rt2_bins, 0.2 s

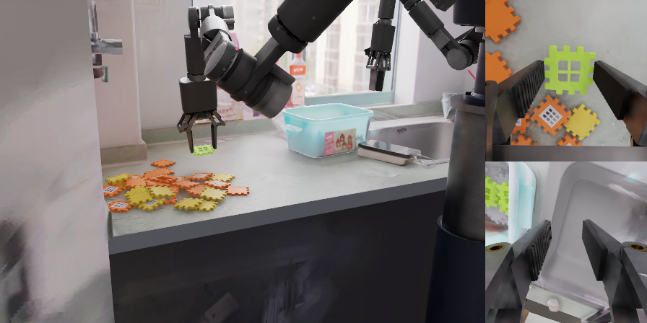R 475 -374 171, 0 14 -99, -4 -99 -14, 33. L 639 234 64, 16 -21 -96, -53 -84 10, 53. Camera -306 1113 409, 65 -71 -29, -74 -67 0

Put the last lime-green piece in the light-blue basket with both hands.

0 132 144 141 134 126 128 139 122 109 141 117 118 104 127
